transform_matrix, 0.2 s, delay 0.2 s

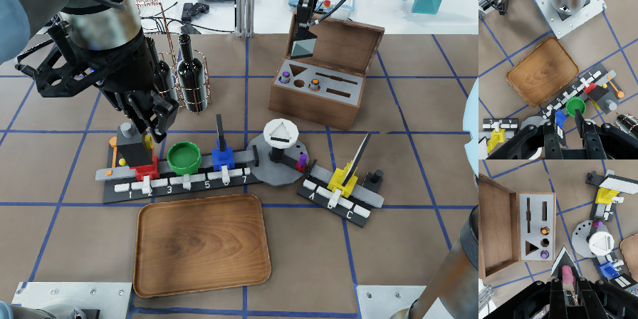R 593 -125 316, 0 0 -100, -95 30 0, 17. L 296 154 331, 0 -1 -100, 51 86 0, 33. Camera 4 6 702, 54 1 -84, 1 -100 -1
right matrix: -0.300 -0.954 0.000 0.593 -0.954 0.300 0.000 -0.125 0.000 0.000 -1.000 0.316; gripper: 0.017
left matrix: -0.862 0.507 0.003 0.296 0.507 0.862 -0.006 0.154 -0.005 -0.004 -1.000 0.331; gripper: 0.033

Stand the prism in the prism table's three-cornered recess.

right matrix: 0.584 -0.812 0.005 0.490 -0.812 -0.584 -0.002 -0.099 0.005 -0.003 -1.000 0.270; gripper: 0.000
left matrix: -0.862 0.507 0.003 0.297 0.507 0.862 -0.006 0.154 -0.006 -0.004 -1.000 0.331; gripper: 0.032
